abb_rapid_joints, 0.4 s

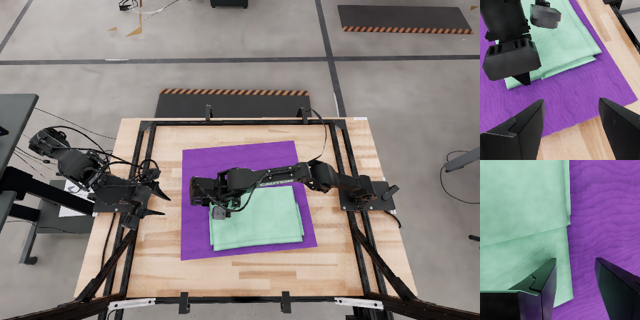R joints 6 143 134 -55 1 -88, -44 126 104, -1 44 -90, -4 90 44, 28. L joints -32 43 51 -53 -12 -12, -92 247 245, -18 -69 -70, -97 25 0, 39. Camera -253 8 928, 42 0 -91, -1 -100 -1
T_ROB_R: MoveAbsJ [5.6,142.6,133.5,-54.6,1.4,-87.7], vmax, fine, tool0;
T_ROB_R: g_MoveTo 28.4;
T_ROB_L: MoveAbsJ [-32.2,43.2,51.0,-52.9,-12.2,-12.5], vmax, fine, tool0;
T_ROB_L: g_MoveTo 39.2;

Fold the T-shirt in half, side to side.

T_ROB_R: MoveAbsJ [5.6,142.3,132.3,-53.8,1.4,-87.5], vmax, fine, tool0;
T_ROB_R: g_MoveTo 0.0;
T_ROB_L: g_MoveTo 39.6;
